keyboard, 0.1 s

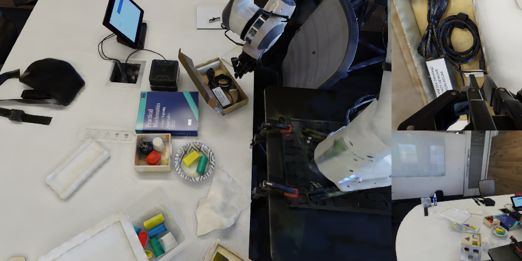R 175 810 671, -27 96 -2, 94 27 19, 14. Camera 914, 0 89 46, 100 0 0

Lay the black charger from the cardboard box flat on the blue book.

> a3 s7 q3 l1
